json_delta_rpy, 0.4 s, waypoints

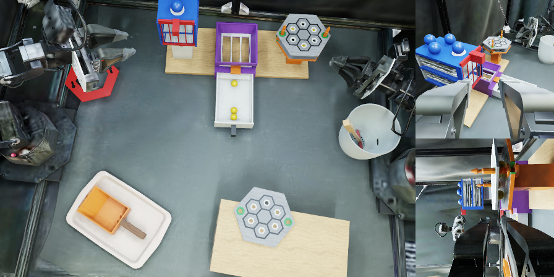R 239 -244 121, 44 90 0, 1 0 -100, 9. L 151 214 270, 49 -83 -27, -86 -51 0, 29. Camera -225 24 916, 29 2 -96, 10 -99 1

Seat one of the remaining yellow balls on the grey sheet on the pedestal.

{"right": {"position": {"x": 3.4, "y": 12.9, "z": 62.7}, "rotation": {"roll": -3.0, "pitch": -0.9, "yaw": 0.0}, "grip": 0.11}, "left": {"position": {"x": 0.1, "y": 0.0, "z": 0.2}, "grip": 0.46}}
